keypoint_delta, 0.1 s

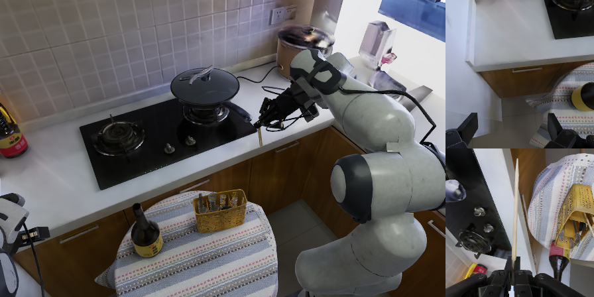R 125 760 808, -67 74 -1, 31 27 -91, 5. L -502 739 355, -20 88 44, 93 2 38, 87. Camera 1145, 0 74 67, 100 0 0

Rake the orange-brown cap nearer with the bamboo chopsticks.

R540526565528520518533523533 L500500500504500502496500498
